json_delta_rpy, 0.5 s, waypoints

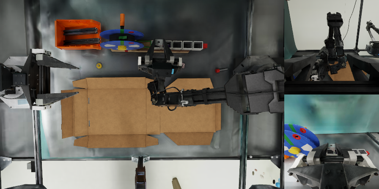R 136 -66 110, 97 -3 -22, -2 -100 2, 27. L -4 177 328, -2 -100 1, -100 2 0, 54. Camera -22 5 864, -3 -1 -100, 0 -100 1

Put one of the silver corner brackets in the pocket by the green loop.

{"right": {"position": {"x": 1.3, "y": 6.5, "z": -11.5}, "rotation": {"roll": 1.1, "pitch": -4.0, "yaw": 0.2}, "grip": 0.00}, "left": {"position": {"x": 0.1, "y": -0.2, "z": 0.1}}}
